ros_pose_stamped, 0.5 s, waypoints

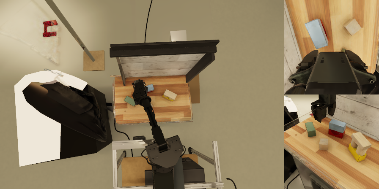R 310 89 89, 0 -1 -100, -99 11 0, 51. Camera 172 86 910, 16 -1 -99, -5 -100 0
pose: {position: {x: 0.3101, y: 0.0891, z: 0.0885}, orientation: {x: 0.666, y: -0.746, z: 0.003, w: 0.004}}
gripper: {position: 0.0508}

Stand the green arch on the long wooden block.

pose: {position: {x: 0.2810, y: 0.1381, z: 0.0559}, orientation: {x: 0.499, y: -0.866, z: 0.004, w: 0.001}}
gripper: {position: 0.0518}
